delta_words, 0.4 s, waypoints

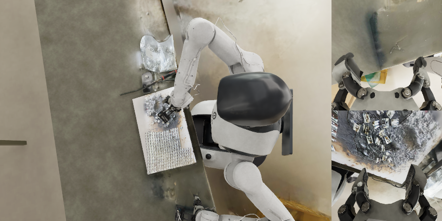R 18 1258 235, -22 97 -3, -70 -14 70, 91. L 144 1250 -344, -17 98 3, 16 0 99, 120. Camera 1356, -1 99 16, 100 1 0

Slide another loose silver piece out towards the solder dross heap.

R left 72 up 1 away 141 tipnear 1 ccw 2 tipleft 13 open 1 L right 0 tipaway 0
